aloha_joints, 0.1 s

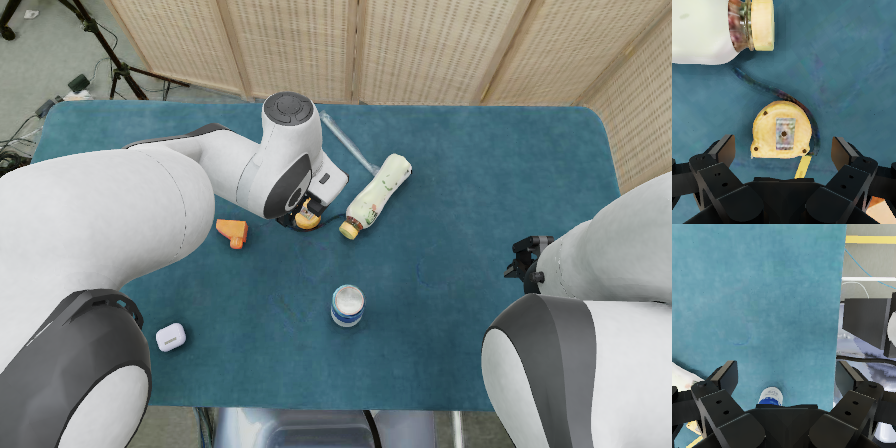R joints -1 -42 0 -154 -1 113 44, 329 -256 317, 1 -2 -100, -100 -1 -1, 85. L joints -5 32 -14 -112 12 143 54, 583 55 63, -1 0 -100, -82 58 1, 85. Camera 228 -19 855, 37 1 -93, 3 -100 0
[-0.083, 0.555, -0.245, -1.962, 0.211, 2.489, 0.941, 1.00, -0.017, -0.726, 0.007, -2.688, -0.013, 1.972, 0.766, 1.00]

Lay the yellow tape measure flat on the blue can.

[-0.085, 0.559, -0.244, -1.962, 0.214, 2.494, 0.941, 1.00, -0.017, -0.726, 0.007, -2.688, -0.013, 1.972, 0.766, 1.00]
